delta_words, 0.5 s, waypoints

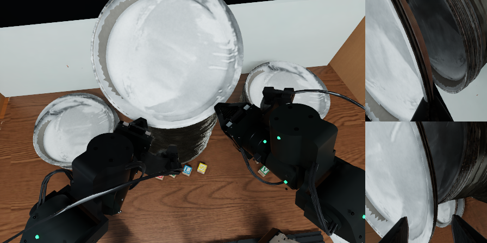R 74 406 231, -49 41 77, 48 86 -16, 38. L -97 423 219, 15 41 90, -41 86 -32, 4. Camera 912, -2 89 46, 100 2 0

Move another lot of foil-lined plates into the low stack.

R left 10 down 11 away 22 tipnear 1 tipright 1 open 1 L right 0 tipaway 0 close 4
